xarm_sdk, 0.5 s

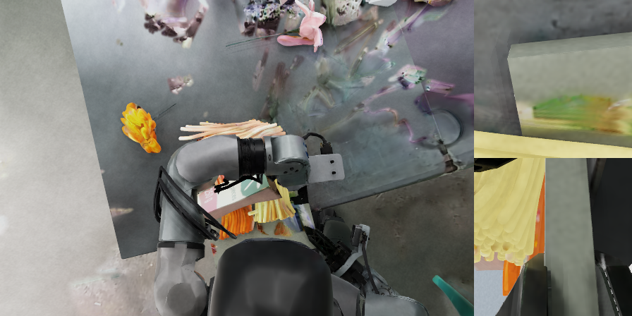R 90 -45 8, 65 76 -1, -1 0 -100, 13. L 198 -14 36, -4 -6 -100, -98 -17 5, 82. Camera 154 4 849, 10 13 -99, 5 -99 -12
right.set_servo_cartesian([90.3, -45.1, 8.5, -90.5, 0.2, -40.2])
right.set_gripper_position(139)
left.set_servo_cartesian([198.1, -14.4, 36.4, 177.4, -3.2, -80.1])
left.set_gripper_position(850)

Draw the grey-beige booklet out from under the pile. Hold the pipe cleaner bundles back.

right.set_servo_cartesian([96.5, -68.6, 11.4, -90.3, 0.2, -40.2])
right.set_gripper_position(0)
left.set_servo_cartesian([196.8, -14.5, 38.2, 176.1, -3.1, -80.1])
